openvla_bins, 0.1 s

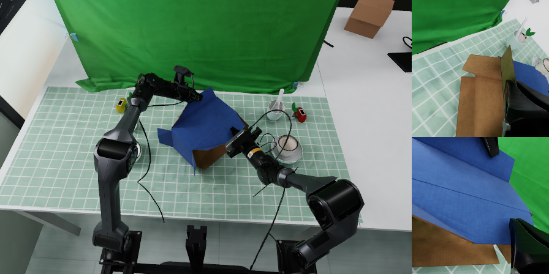R 106 -23 942, -42 -60 68, 75 -65 -11, 0. L -27 -154 966, 70 7 71, 64 37 -67, 3. Camera 938, 3 -52 -85

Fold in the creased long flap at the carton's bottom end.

124 127 134 120 117 143 0 128 128 128 128 128 128 0
